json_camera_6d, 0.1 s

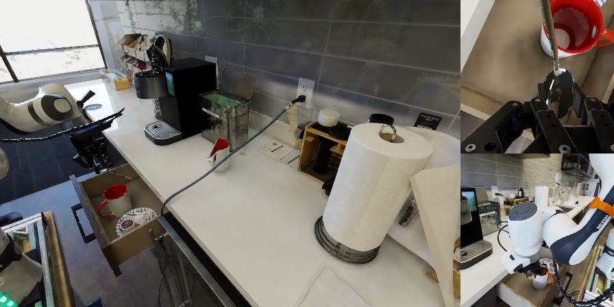R -532 64 920, 32 88 36, -42 47 -78, 33. Camera 749, 0 -84 -55
{"arm": {"position": [-0.532, 0.064, 0.920], "rotation": [0.851, -0.093, -0.518, -0.421, 0.470, -0.776], "gripper": 0.033}}

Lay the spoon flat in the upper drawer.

{"arm": {"position": [-0.531, 0.082, 0.957], "rotation": [0.854, -0.089, -0.512, -0.404, 0.505, -0.763], "gripper": 0.000}}
